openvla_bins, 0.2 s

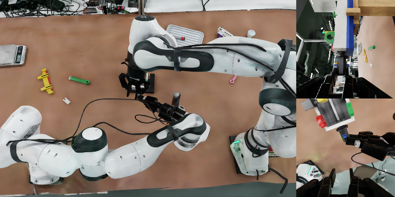R -69 -14 998, -17 74 65, 93 34 -15, 35. L -35 -1 1096, -86 -46 22, 1 41 91, 22. Camera 1221, 0 -43 -90

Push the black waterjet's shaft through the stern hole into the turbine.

128 128 128 128 128 128 103 128 127 129 128 128 128 1
